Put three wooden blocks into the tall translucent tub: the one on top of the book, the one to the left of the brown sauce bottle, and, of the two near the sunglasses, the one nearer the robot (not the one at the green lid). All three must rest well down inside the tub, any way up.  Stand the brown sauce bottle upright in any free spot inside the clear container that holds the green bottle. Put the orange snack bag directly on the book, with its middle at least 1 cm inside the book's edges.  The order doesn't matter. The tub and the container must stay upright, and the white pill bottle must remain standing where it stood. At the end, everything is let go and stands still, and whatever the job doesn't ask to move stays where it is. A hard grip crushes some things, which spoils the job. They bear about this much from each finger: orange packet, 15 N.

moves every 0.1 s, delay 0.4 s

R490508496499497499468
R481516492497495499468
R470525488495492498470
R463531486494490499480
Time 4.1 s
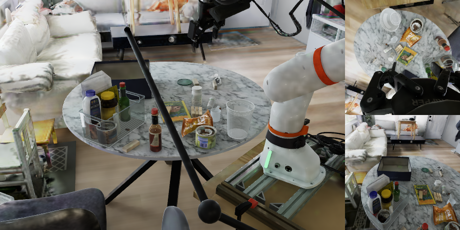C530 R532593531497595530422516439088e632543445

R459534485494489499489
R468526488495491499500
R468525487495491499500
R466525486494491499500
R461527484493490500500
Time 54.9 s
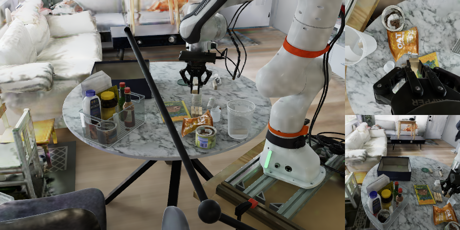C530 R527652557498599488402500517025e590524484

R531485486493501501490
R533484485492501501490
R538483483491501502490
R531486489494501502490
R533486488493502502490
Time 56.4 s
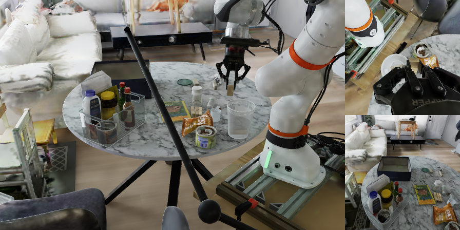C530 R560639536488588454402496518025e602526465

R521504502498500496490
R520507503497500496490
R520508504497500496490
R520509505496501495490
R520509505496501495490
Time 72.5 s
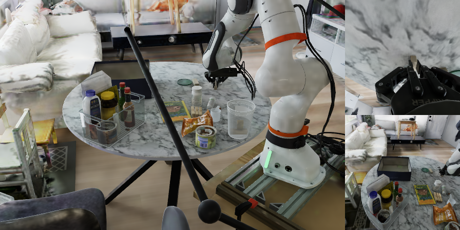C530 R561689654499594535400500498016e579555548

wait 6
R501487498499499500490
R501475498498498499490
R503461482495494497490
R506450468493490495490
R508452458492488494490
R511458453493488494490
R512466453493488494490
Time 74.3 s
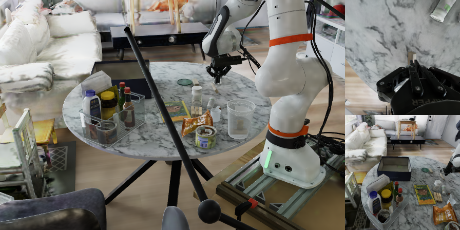C530 R561675636502598520402506483006e582541534

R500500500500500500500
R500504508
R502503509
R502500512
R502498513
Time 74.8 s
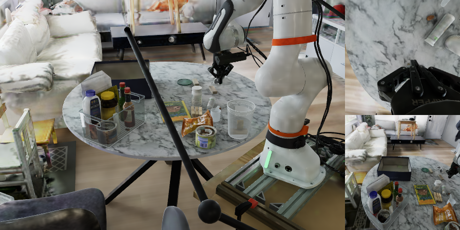C530 R562671624505599513404508472005e585535526

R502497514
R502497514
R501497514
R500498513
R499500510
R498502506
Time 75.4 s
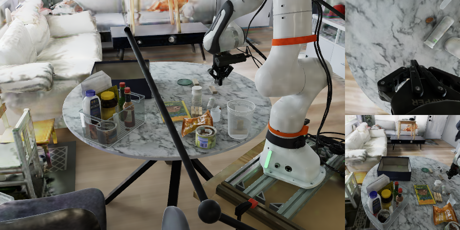C530 R562672622505599511404508472005e585535527

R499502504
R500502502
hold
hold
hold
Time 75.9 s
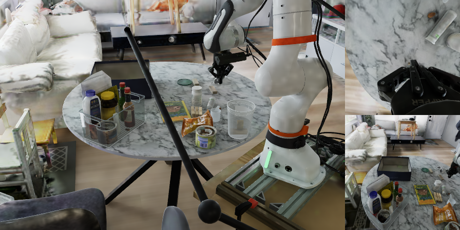C530 R562671626504599513404508473005e585536527

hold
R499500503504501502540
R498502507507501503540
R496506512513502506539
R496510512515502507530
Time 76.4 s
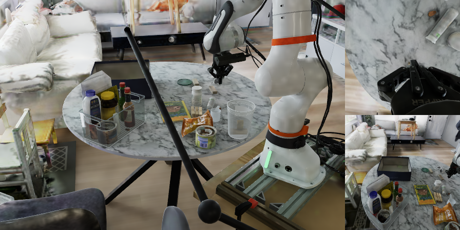C530 R562672626504599513404508473005e585536528

R499510508512502506522
R501510506511502505513
R501507506510502504505
R501505506510502504500
R500505504509502504500
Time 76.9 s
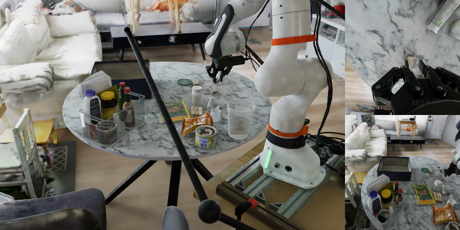C530 R559673632499596527403505476037e585537530

R500504502507502503500
R500504502506501502500
R500503503507501502500
R500503502506501502500
R501503499504501501500
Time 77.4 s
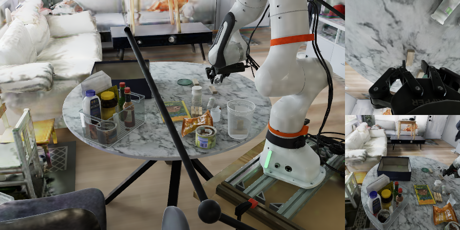C530 R559675636493592539402502478046e584539533

R502502497
R503500496
R503499496
R503499496
R503499496
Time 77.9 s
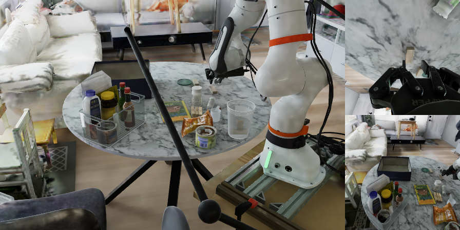C530 R558676638490588546402499480046e582542535

R502499496
R502498497
R501498498
R501497499
R500497499
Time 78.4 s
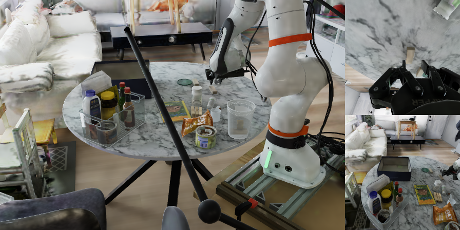C530 R558677638491588546402500480046e581542535

R500498499
hold
hold
hold
hold
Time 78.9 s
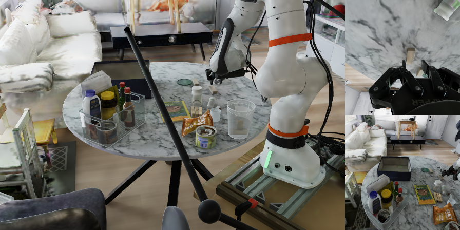C530 R558676637491588547402500480046e581542535

hold
hold
R499509502
R499518504
R499525506
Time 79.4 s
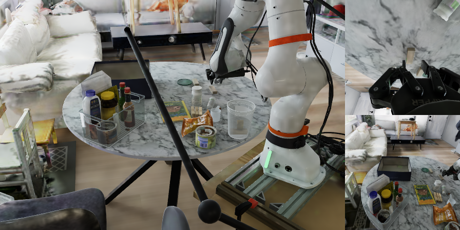C530 R558676637491588547402500480046e581541535

R499529509
R498529512
R497522514
R496519515
R496516515
R496516515
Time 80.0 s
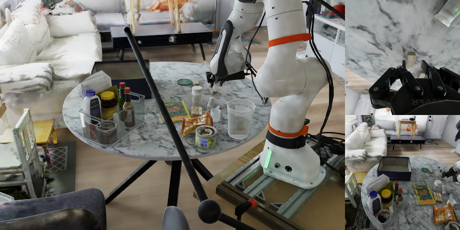C530 R559681636491589545402500481046e581543537

R497514513
R497514513
R497515513
R497515513
R497513512
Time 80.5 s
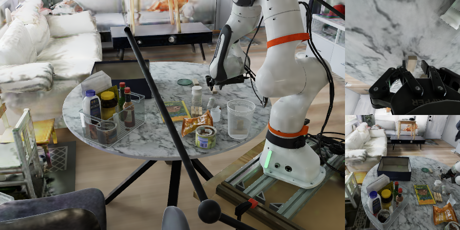C530 R559685637491589545402500481046e579547540

R497511512
R497509511
R497507510
R497507510
R497506510
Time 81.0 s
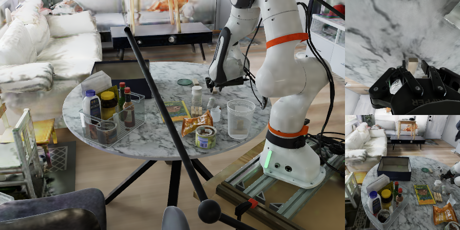C530 R559688638491589545402500480046e578549542

R498506508
R498505506
R499503503500501500467
R500501502500501500467
R500499500500500500470
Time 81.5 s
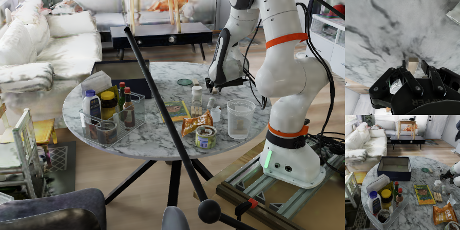C530 R558689639491588546402500480046e578550543

R499498499500500500479
R500499498500500500488
R500499498500500500488
R500499498500500500488
R500499498
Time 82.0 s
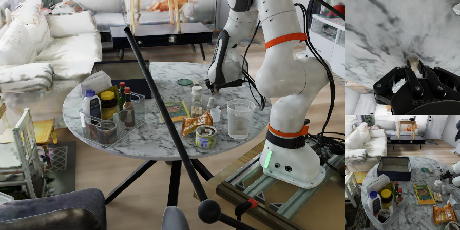C530 R558690641491588546402500481025e578552545

R500499498
R501499498
R501499498
R501499498
R501499498
R501499498
R501499498
R501499498
R501499499
R501499499
R501499499
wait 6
